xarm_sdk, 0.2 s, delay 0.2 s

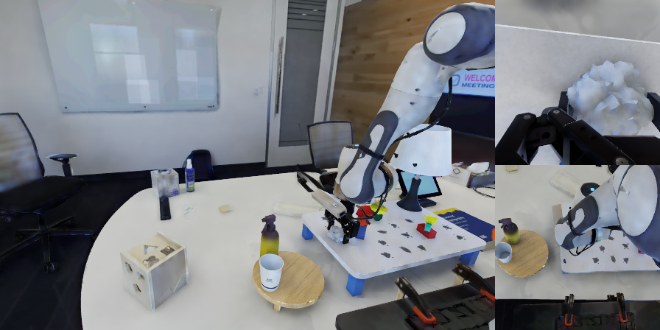R 511 52 110, 5 0 -100, 99 10 5, 77. Camera -146 612 662, 90 -28 -34, -29 -96 3
arm.set_servo_cartesian([510.7, 51.9, 109.6, 177.1, 0.4, 95.7])
arm.set_gripper_position(740)

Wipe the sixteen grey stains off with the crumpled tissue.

arm.set_servo_cartesian([537.2, 37.7, 101.8, 177.4, 0.0, 89.1])
arm.set_gripper_position(358)
